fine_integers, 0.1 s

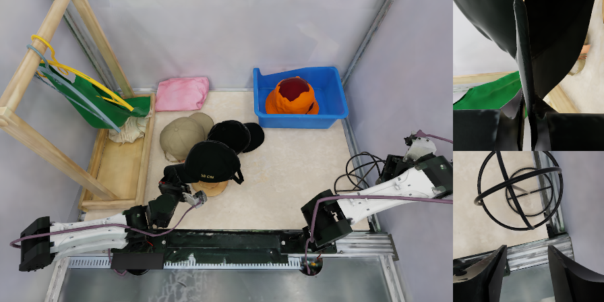R 130 -508 273, 59 -13 -79, -23 -97 -1, 50. L 217 171 168, 94 -27 -19, -22 -6 -97, 2. Camera -166 -38 983, 50 2 -87, 1 -100 -2
13007,-50816,27264,28922,-3430,9836,5010,21651,17104,16824,-12906,15287,-13698,175

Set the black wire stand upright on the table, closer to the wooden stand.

13007,-50816,27264,28922,-3430,9836,4962,21641,17130,16793,-12900,15306,-13672,0
